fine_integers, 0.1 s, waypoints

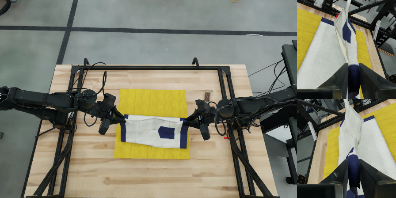R -55 -145 234, -10 91 -40, 91 -7 -40, 12. L -43 127 237, -22 -88 -42, -91 3 41, 12. Camera -306 15 1041, 41 0 -91, 0 -100 0
-5457,-14491,23423,-16675,-11826,-6419,1197,-4253,12722,23732,16036,-12784,5439,1169

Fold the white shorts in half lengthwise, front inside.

-4052,-14512,21973,-16612,-12148,-6826,0,-2773,12573,22294,15895,-13224,5795,0
